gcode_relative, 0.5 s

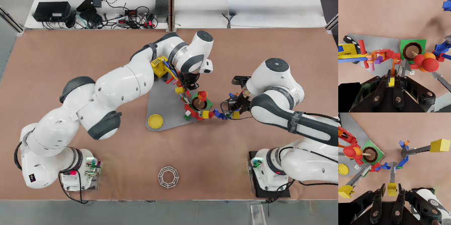R 221 -310 237, -9 4 -100, -3 -100 -4, 41. L 380 -67 184, -11 13 -99, -72 -69 -1, 11. Camera -83 20 1058, 34 0 -94, 0 -100 0

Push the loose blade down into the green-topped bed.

T1 G91 G1 X0.5 Y0.1 Z0.2 A0.0 B0.0 C0.0 S42.0
T2 G91 G1 X0.0 Y-0.1 Z-0.6 A0.0 B0.0 C0.0 S0.0
